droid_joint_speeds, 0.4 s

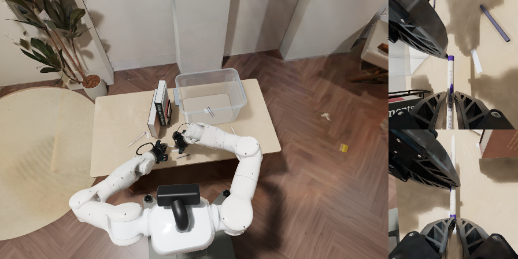R joints -5 -65 -23 -78 67 27 24, 473 41 69, 12 51 -85, 98 -21 1, 8. L joints 56 -35 -24 -105 20 18 -18, 478 104 64, 66 -43 -62, -62 15 -77, 9. Camera -114 -45 1360, 47 -2 -88, -6 -100 0

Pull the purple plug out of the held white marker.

[0.00, -0.01, 0.00, 0.02, 0.00, 0.01, 0.02, 1.00, 0.00, 0.00, 0.00, 0.00, 0.00, 0.00, -0.01, 1.00]
